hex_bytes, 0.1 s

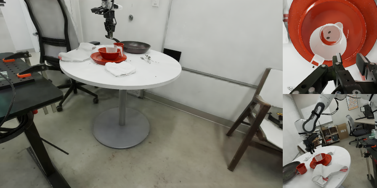R -206 187 1068, 5 100 -4, -60 7 80, 31. Camera 350, 5 52 85, 100 -10 0

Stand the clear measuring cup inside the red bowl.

7FE7F576B8007F87FC2E2
